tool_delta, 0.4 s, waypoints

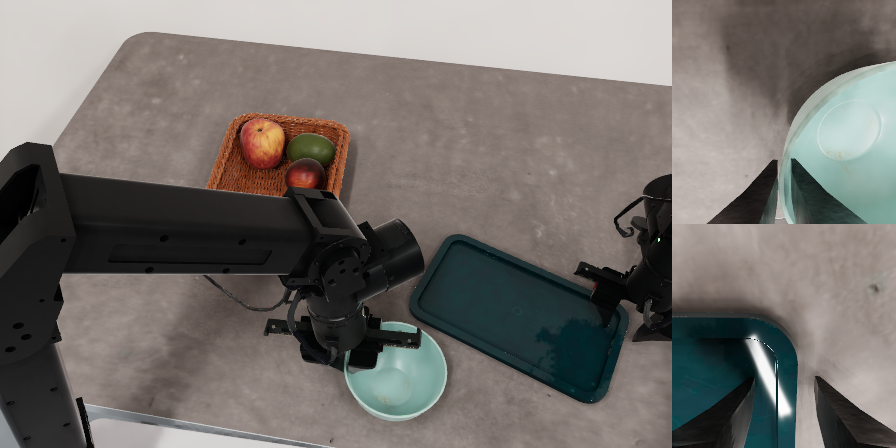R 381 687 375, 0 100 -1, 86 0 -52, 35. L 17 651 304, 12 99 -3, 98 -12 -18, 6. Camera 702, 0 78 63, 100 0 0

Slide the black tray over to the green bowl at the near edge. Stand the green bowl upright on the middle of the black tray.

R499500500500500499471 L499467470501500500495
